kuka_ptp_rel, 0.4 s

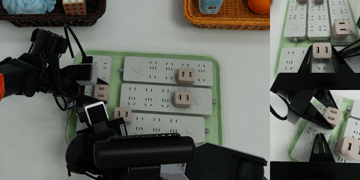R joints 77 123 -67 -9 -47 38, 225 81 43, 81 27 -53, 31 -95 -1, 0. L joints -25 110 -57 7 -51 58, 279 70 51, -5 -82 -57, -100 7 -1, 40. Camera -8 3 852, 35 -2 -94, -1 -100 1

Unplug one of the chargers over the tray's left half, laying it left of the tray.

L: PTP_REL {A1 0.06, A2 -1.44, A3 -2.24, A4 2.44, A5 -0.77, A6 0.21}
L: GRIP(0.0)
